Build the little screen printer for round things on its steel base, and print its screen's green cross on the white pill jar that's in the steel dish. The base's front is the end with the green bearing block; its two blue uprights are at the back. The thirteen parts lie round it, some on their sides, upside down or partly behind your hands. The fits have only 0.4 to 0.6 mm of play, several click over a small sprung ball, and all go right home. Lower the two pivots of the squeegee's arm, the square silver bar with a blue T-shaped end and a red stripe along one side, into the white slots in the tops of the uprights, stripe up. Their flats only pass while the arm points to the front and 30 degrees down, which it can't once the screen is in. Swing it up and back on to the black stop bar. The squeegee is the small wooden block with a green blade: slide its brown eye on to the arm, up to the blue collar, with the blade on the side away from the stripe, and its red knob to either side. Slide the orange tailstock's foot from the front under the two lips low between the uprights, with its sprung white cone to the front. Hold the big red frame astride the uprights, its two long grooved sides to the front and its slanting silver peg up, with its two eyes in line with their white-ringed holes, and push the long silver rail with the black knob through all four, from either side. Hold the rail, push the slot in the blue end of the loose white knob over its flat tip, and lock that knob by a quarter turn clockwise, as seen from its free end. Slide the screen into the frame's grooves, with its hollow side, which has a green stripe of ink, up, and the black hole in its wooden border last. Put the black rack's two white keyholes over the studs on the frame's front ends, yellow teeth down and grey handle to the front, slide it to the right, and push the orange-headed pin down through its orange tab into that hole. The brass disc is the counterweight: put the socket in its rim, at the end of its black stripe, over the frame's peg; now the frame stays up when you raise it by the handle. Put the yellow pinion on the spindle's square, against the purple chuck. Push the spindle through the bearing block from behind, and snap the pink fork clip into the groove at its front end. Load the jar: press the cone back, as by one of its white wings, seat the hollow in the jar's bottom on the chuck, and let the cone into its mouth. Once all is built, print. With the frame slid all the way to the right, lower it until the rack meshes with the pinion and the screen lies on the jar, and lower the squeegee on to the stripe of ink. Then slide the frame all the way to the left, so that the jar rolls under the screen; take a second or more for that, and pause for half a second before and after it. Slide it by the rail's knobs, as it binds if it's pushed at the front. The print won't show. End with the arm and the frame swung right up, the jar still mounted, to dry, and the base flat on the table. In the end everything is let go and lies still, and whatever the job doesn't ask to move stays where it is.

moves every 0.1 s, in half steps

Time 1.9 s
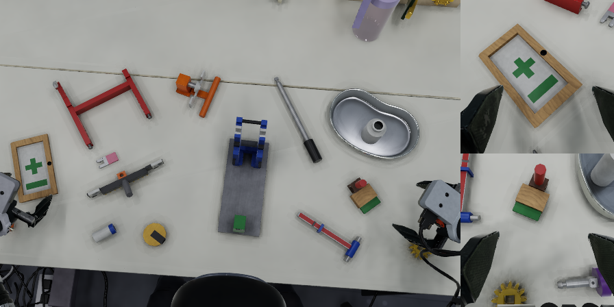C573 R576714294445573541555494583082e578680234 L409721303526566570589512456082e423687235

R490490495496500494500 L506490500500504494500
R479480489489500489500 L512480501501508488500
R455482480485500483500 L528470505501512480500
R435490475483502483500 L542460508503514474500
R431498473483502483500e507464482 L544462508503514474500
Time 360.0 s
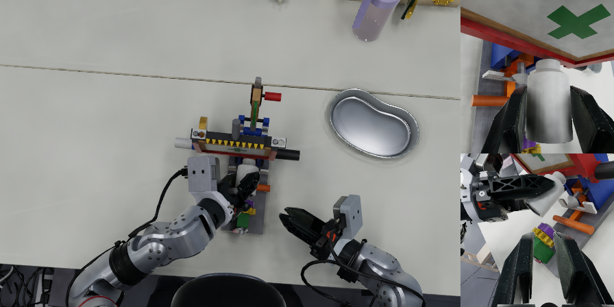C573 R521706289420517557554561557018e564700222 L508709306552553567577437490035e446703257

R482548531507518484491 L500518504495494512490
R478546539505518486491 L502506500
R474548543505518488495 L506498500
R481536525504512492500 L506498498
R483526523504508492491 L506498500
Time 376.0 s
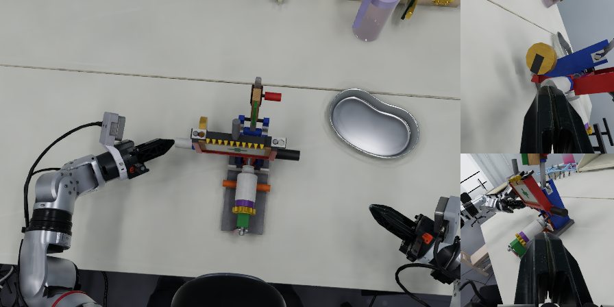C573 R555694289417502556549550571000e575686223 L475712321585526546544418464000e432689260

L534500492
L540498492498506494500
L540498490498506494500
L540500490
L542498490
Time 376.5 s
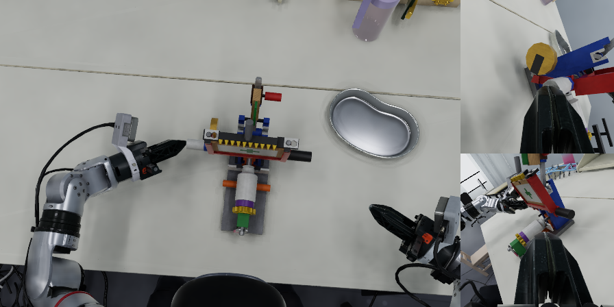C573 R555694289417502556549550571000e575686223 L481712321586525545543417464000e434691260

L540498492
L538498492
L538500490
L534500492
L534500492
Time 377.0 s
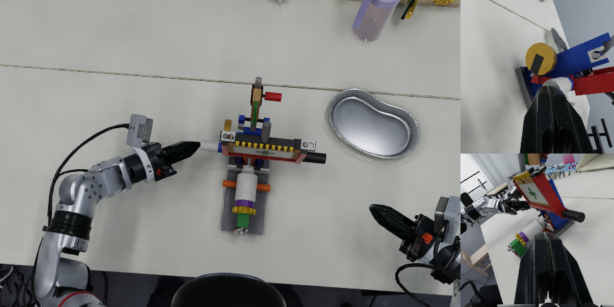C573 R555694289417502556549550571000e575686223 L487712320586525545543417464000e435693260

L530500492
L530498490
L522500493
L516498493
L514498493
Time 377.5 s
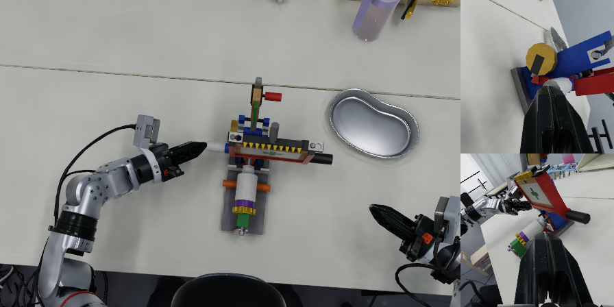C573 R555694289417502556549550571000e575686223 L489712320586525545543417464000e436694260

L514500493
L508500494
L502500494
L498500494
L492502494
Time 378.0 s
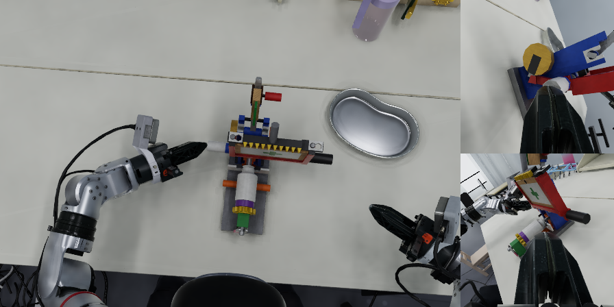C573 R555694289417502556549550571000e575686223 L489711320587523544541416463000e436694260

L488504499
L490506501
L494506500
L496506500
L496504500
L496504500
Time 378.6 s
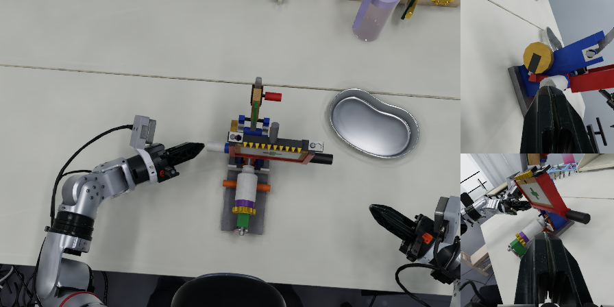C573 R555694289417502556549550571000e575686223 L488711319587523543540416463000e436694260

L498506500
L498504500
hold
hold
hold
R490484506502496496500 L482496493506500502500
